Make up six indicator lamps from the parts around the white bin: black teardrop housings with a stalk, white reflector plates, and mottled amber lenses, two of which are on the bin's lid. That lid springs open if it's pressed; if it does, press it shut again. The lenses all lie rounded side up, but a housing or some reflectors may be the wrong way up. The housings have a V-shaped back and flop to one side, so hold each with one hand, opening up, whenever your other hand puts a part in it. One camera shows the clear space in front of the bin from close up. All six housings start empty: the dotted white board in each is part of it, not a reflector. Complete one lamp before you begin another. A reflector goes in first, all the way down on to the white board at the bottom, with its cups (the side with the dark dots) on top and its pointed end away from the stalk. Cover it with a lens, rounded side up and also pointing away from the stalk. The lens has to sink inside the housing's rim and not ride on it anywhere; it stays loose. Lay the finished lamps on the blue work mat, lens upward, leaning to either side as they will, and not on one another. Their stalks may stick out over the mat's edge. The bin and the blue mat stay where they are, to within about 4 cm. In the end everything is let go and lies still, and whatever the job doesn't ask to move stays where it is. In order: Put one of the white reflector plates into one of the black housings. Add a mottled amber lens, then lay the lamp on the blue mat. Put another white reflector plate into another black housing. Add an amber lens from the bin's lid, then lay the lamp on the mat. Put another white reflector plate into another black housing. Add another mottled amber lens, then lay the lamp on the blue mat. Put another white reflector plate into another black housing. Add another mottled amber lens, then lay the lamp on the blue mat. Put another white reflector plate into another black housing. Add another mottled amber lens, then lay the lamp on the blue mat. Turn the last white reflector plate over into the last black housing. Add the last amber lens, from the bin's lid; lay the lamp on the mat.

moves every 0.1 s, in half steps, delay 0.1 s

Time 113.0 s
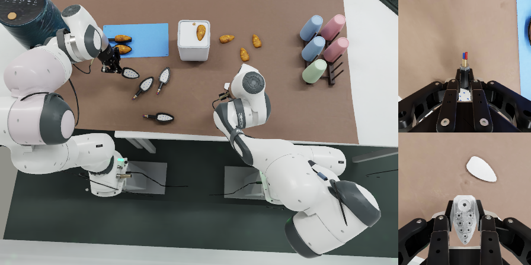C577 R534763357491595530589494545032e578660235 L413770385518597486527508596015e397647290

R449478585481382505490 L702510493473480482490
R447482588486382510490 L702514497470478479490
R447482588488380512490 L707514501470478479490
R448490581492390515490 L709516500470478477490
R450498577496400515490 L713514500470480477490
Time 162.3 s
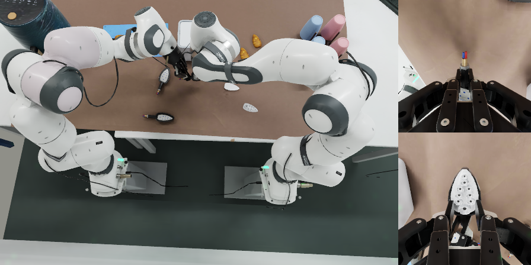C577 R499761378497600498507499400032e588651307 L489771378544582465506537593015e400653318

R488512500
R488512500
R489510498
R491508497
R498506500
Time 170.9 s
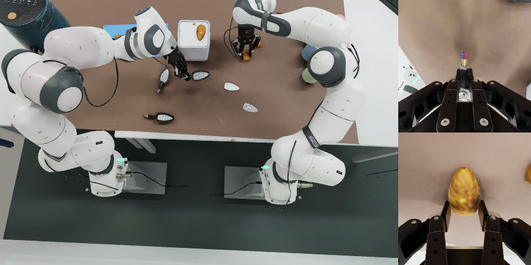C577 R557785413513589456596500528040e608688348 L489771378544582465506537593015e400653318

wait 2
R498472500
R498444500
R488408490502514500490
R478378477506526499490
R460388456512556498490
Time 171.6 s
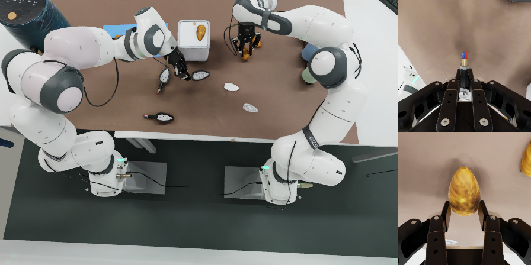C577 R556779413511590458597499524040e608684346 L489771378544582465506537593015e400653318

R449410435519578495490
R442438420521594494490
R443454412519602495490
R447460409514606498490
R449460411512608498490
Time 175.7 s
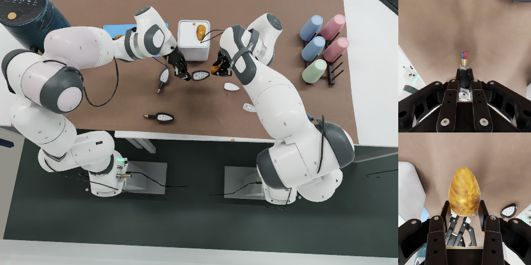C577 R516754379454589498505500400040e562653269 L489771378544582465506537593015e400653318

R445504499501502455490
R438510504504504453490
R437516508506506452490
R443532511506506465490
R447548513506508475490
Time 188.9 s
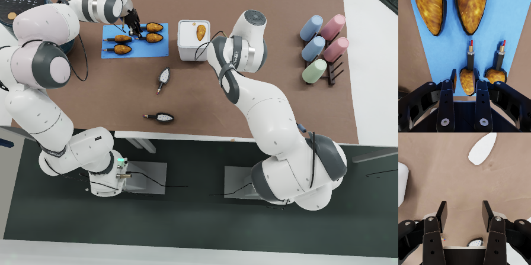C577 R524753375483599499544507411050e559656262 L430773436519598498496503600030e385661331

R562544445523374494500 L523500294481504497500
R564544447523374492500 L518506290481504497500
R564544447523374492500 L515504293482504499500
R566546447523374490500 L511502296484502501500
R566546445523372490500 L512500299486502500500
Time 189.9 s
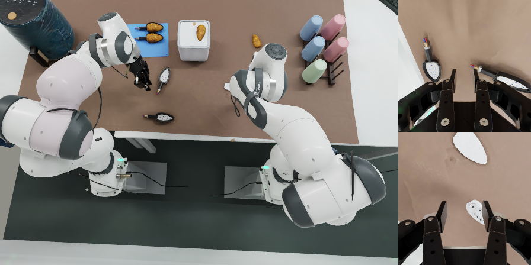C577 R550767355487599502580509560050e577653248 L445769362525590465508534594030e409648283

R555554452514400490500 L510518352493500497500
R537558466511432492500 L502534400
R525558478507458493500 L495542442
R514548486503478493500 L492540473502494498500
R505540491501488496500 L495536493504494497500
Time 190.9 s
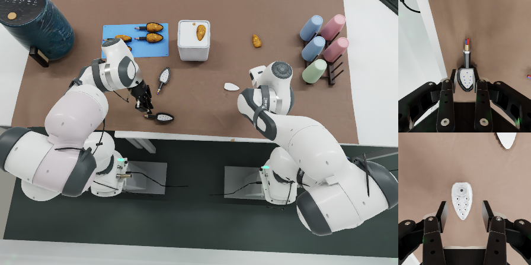C577 R559777349490599505540499592050e585653246 L447774339524588459511539591030e412651266

R493522493496494499500 L502520502504496497500
R495520493 L500516500
R497514496 L500510500
R500508500 L502504502
L502502502
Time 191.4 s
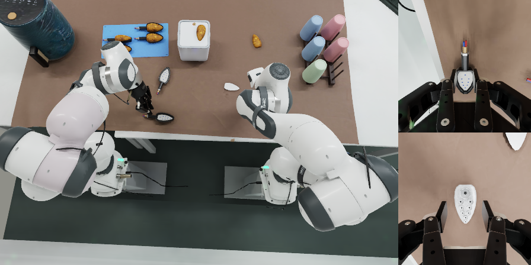C577 R558779348490599504538500593050e585652248 L447776339526588461510538592030e412651265

R500496502
R498492502
R498492502
R498492502
R500494502
R500494500
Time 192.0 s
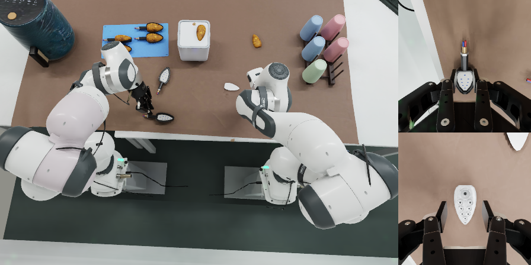C577 R558780348490599503537501593050e585651250 L447776339526588461510538592030e412651266

R502496500
R502496498
R502498498
R502498498
R502512498 L501512496
R502526498 L500526490
R502536498 L499538484
R502544498 L497546480
R500546498 L495538481
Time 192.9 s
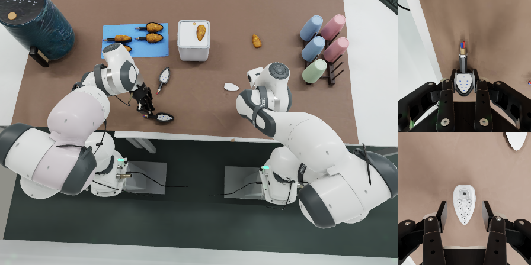C577 R558780349490599503537501593050e585651250 L448778339526588462510537592030e412651267

R498542498 L495528485
R496534499 L496518488
R496528499 L497512492
R496524499 L497510492
R496522499 L497508492
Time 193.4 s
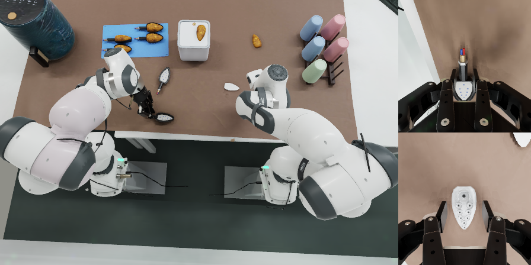C577 R559784349491600503538501593050e585649255 L448783337526588461510538592030e411650270

R496520499e486498514 L497508492
R496520499e486498514 L497506492
R498518500 L497506492
R500516502 L497506494
R503516504 L497506494
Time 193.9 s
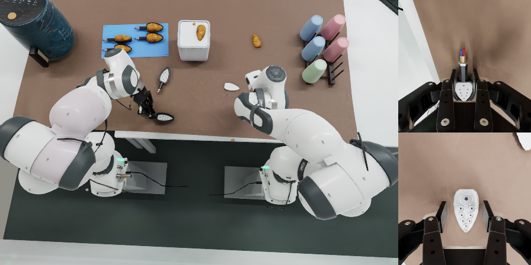C577 R558785348491600503537500593050e584649256 L448784337526588461510538592030e411650270

R502512502 L497504494
R500508502 L497502496
hold
hold
R496496501
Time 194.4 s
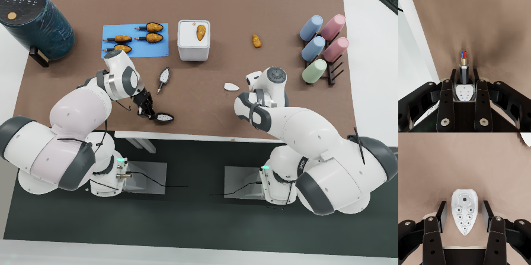C577 R559788348490599503537501593050e583649258 L447784336526588461510538592030e411650270

R498496500
R498496500
R498496500
R498496500
R498496500
R498496500
R498496500
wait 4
R500498498500500500460 L500498500500500500470
R500498498500500500460 L500500498500500500470
R500498498500500500460 L500500498500500500471
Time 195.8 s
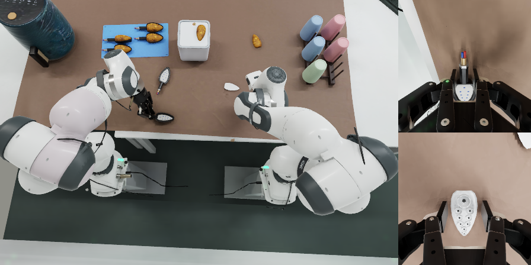C577 R558787349490599503537500593048e583649258 L447784336526588461510538592029e411650270

R501500496500500498468 L500500498500500500486
R501500496500500498468 L500500498500500500486
R501500496500500498468 L500500500500500500486
hold
hold
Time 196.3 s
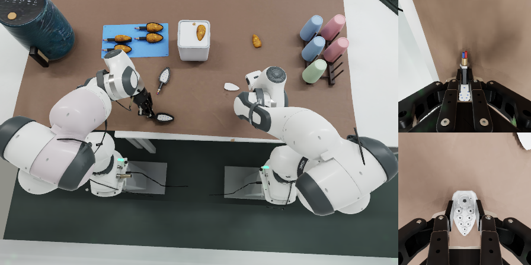C577 R558787349490599503537500593032e583649258 L447784336526588461510538592014e411650270

hold
hold
R502478500 L500476500
R504454499 L500452500
R494414511502498500490 L512418510502498498490
R484380525504496499490 L522390523506496497490
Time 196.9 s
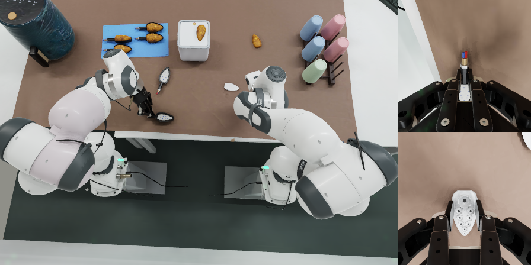C577 R558786347490600502537502593032e583649256 L447783336527588461510538592014e411650270

R454376556504484499490 L554406558515492491490
R430388580504474497490 L583434584522486486490
R407408600502466498490 L608466604525482482490
R393428615498462498490 L620490616527480479490
R385442624494460501490 L630504623525480478490
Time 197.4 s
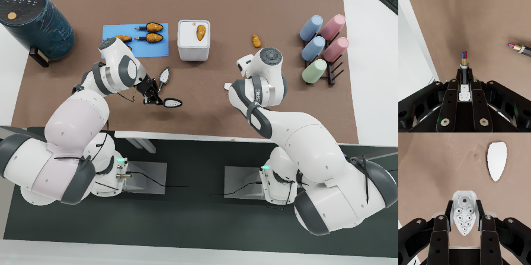C577 R547763356491599505523497597032e583652248 L459769349539589476507523597014e411652263

R380450633490456502490 L636510628522482474490
R387468624490460504490 L633512622520486474490
R393480613491466506490 L627512617518488475490
R419504584491476506490 L603510595511490478490
R439520561492484503490 L581508574507494481490
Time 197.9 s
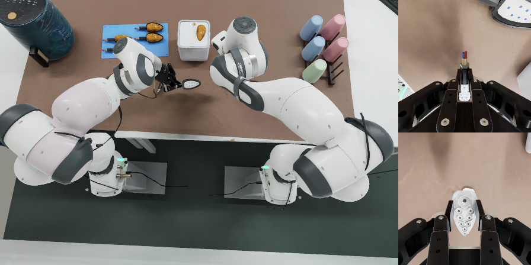C577 R526752372491600503500497600032e581647269 L480769370550586499497503600014e411649277

R464526542494492503490 L557504553502496486490
R479526532 L541500540500498488490
R491520530 L531498527499498492490
R495516529 L524496520499500494490
R499514531 L521496517
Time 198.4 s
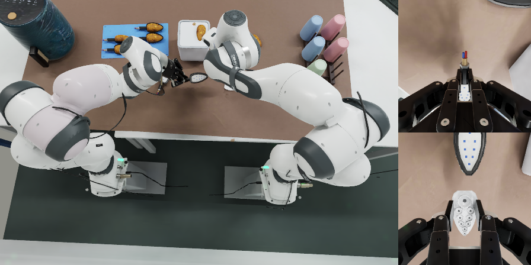C577 R519754375490600499494500600032e582647279 L486770376555584503495500600014e409648290

R499512533 L519496517
R499512533 L519498517
R499512533 L517498515
R499514529 L512502510
R497514519 L507502505
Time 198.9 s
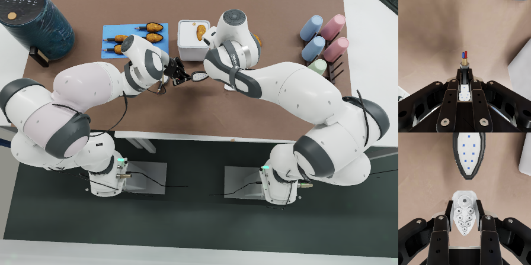C577 R520754377490600500494499600032e582647280 L488769378556583503495500600014e409648291

R496510511
R496504503
hold
R501496496 L496500499
R503496495 L496500499
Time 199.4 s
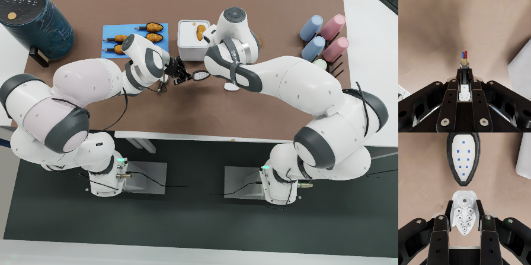C577 R519756379489599499495501600032e582647285 L490770378557582502495502600014e408648294

R505496495 L496500499
R506496497 L496500499
R506496497 L495500497
R506496497 L495500497
R506496497 L495500497
R506496497 L495500497
R506498497 L496498499
R505500495 L496498499
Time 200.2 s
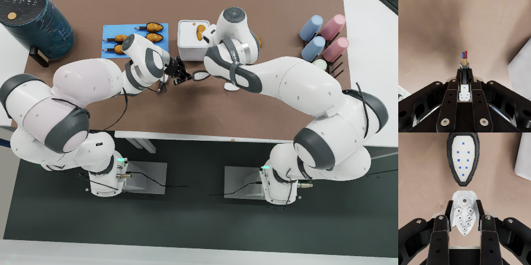C577 R518756379489599500495500600032e582647284 L489770379557582502495501600014e408648294

R505504495 L498498498
R505504495 L498498498
R503504495 L498498498
L498498498
hold
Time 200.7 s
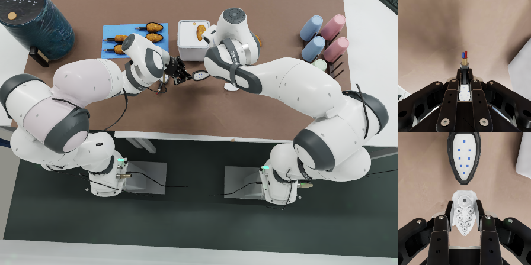C577 R519756379490599500495500600032e582647284 L489770379557582502495501600014e408648294

hold
L497500496
L497500496
hold
hold
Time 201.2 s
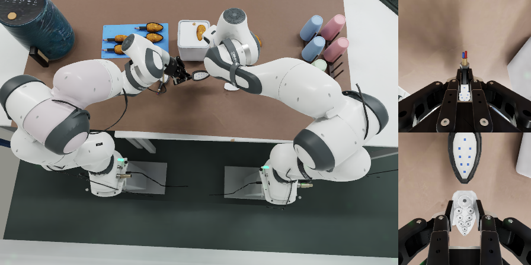C577 R519756379490599500495500600032e582647284 L489769379556583502495500600014e408648293

hold
hold
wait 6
R490498500499500492490
R479498497499500484490
R463496498500500474490
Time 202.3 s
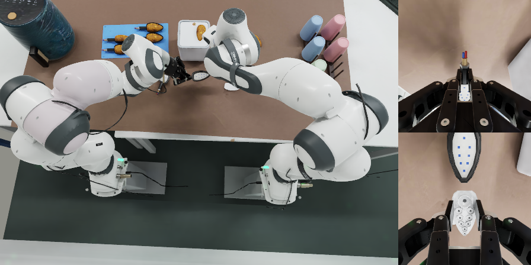C577 R520756378492600500495500600032e582647284 L489770378556583502495501600014e408648293

R445496499501500469490
R434498503499500470490
R428504508495500472490
R423514513494500479490
R417524516493500485490
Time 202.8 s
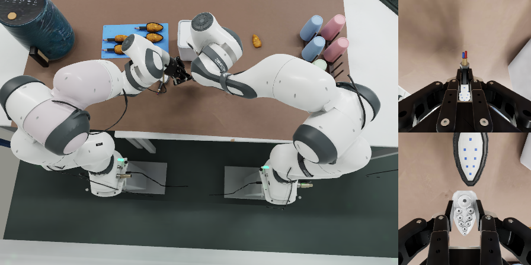C577 R516753376514599504496497600032e581647289 L489770378556583502495501600014e408648293

R413542514491500493490
R411554513492500499490
R427556512492500503490
R443554511492500503490
R461544510492500503490
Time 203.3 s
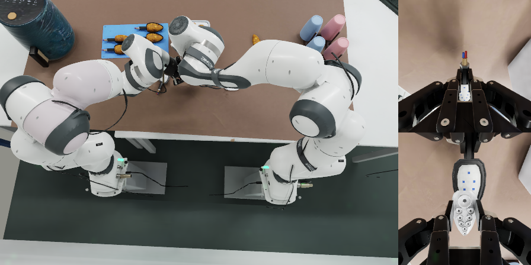C577 R505759376522598503496498600032e580652307 L489770378556583502495501600014e408648293

R471534511494498503490
R478524512
R479518509
R477516510
R477514510
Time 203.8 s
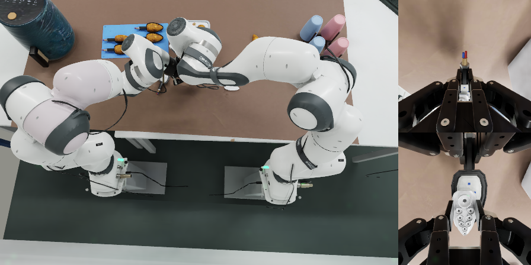C577 R503762376522598501496500600032e579654311 L489770378556583502495501600014e408648293

R477514510
R479516509
R481516509
R485514507
R490508504
R496502503
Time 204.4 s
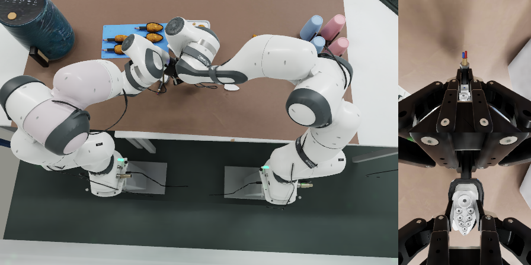C577 R501764377521598500496501600032e578656314 L489770378556583502495501600014e408648293

hold
R502496498
R504496497
R504496497
R506496499
R506496499
R506496499
R506496499
R506496499
R504498497
R503500495
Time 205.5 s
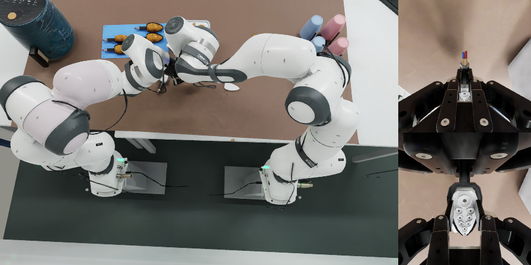C577 R500764378520598500495501600032e578657315 L489769378556583502495501600014e408648293

R503502495
R503504495
R503504495
R503504495
R501504496
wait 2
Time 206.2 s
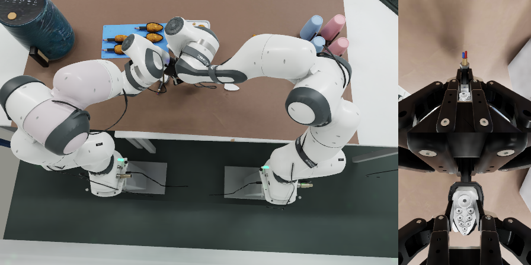C577 R500764377521598500496501600032e578656315 L489769378556583502495501600014e408648293

hold
hold
R498498502
R497494505
R497494505
R497496505
R497496505
R496498503
R496498503
R496498503
R496498503
R496498503
R496498503
R496498503
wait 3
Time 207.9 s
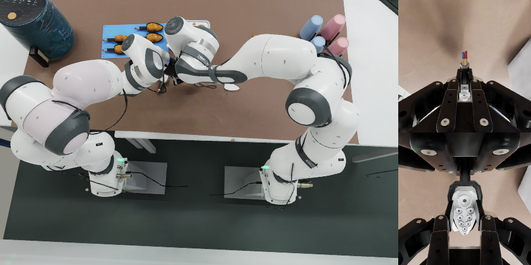C577 R500763378521598501496500600032e578656314 L489769378556582502495501600014e408648293

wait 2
R500502500498500500514
R500502500498500500513
R500502500498500500513
R500502498498500500507
hold
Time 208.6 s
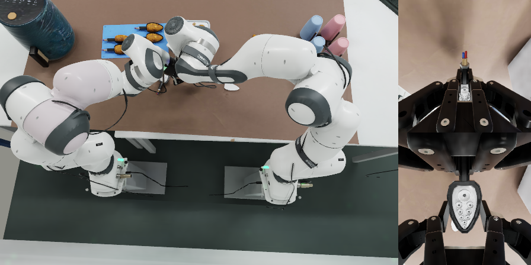C577 R500763378521598501496500600045e578656314 L489769378556582502495501600014e408648293

hold
R502480498
R504458499
R543432505498506502512
R581412511498510502512
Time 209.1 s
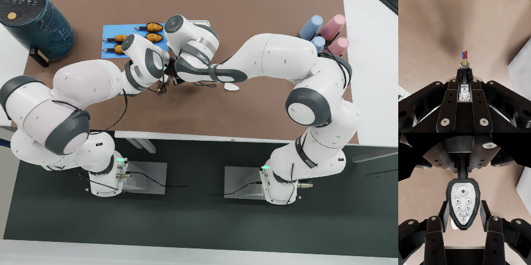C577 R500761378521598500496500600045e579656314 L489769378556582502495501600014e408648293

R618438539500530502511
R640472564500548502500
R646514577498562502500
R643540582496570503500
R634550586496576503500
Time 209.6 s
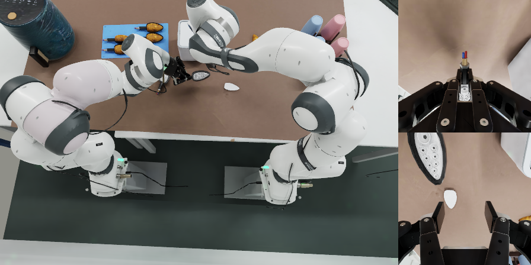C577 R521753390520598495519502598057e583653309 L489769378556582502495501600014e408648293

R620552588494578503500
R608552592494578503500
R603548599494578503500
R604546601492578499500
R604544603491578497500
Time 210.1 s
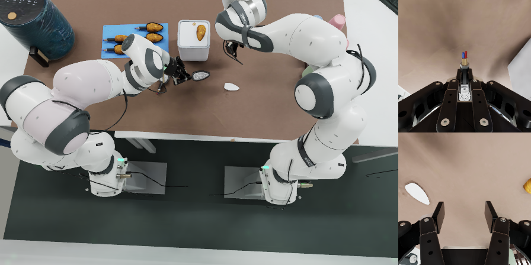C577 R547762407517597484562502578057e589658320 L489769378557582502495501600014e408648293

R604544605489578496500
R605544606491576493500
R595548600491570493500
R582552592491562493500
R549554565493544495500
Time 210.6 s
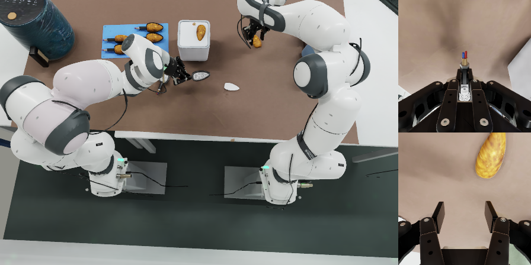C577 R569770424512595472591501543057e595669335 L489769378557582502495501600014e408648293

R519554543496528499500
R498540523498516500500
R490524512500510500500
R489506508502506500500
R493498507
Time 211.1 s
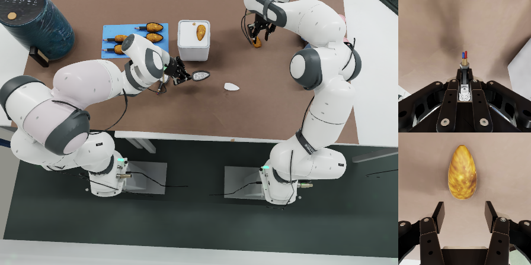C577 R574779430509594467596501529057e597679344 L489769378557582502495501600014e408648293

R495496507
R497498505
R499498504
R499498504
R498498502
